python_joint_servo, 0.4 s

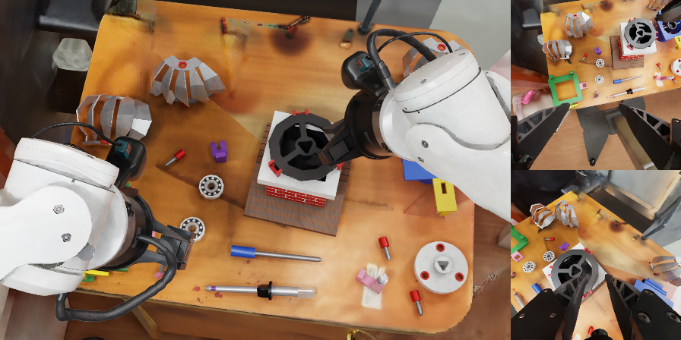R joints -37 -46 11 -93 79 44 -20, 477 -100 138, 41 28 -87, 58 -82 0, 31. L joints 17 -30 10 -125 -126 33 59, 332 139 191, 25 -12 -96, -35 -93 3, 82. Camera 95 19 924, 39 -1 -92, -2 -100 0
right.servo_j([-0.641, -0.803, 0.194, -1.625, 1.375, 0.769, -0.352])
right.gripper.move(0.031)
left.servo_j([0.295, -0.520, 0.172, -2.188, -2.206, 0.573, 1.026])
left.gripper.move(0.082)

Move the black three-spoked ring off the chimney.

right.servo_j([-0.645, -0.858, 0.169, -1.531, 1.331, 0.724, -0.300])
